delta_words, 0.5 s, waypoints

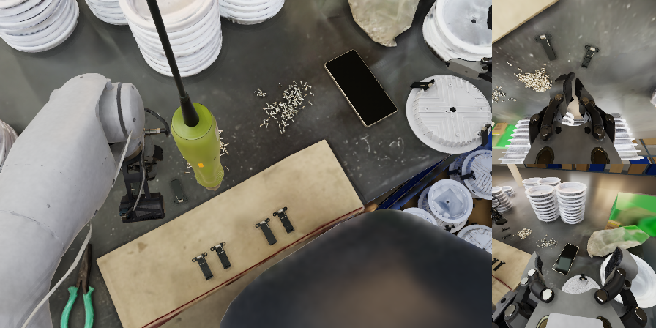R 347 552 375, -75 23 62, 63 -1 77, 121. L -193 724 207, -1 100 0, -99 -1 -14, 0. Camera 791, 0 96 28, 100 0 0

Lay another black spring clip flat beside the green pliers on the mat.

L left 28 down 45 near 20 tipnear 1 cw 16 open 21
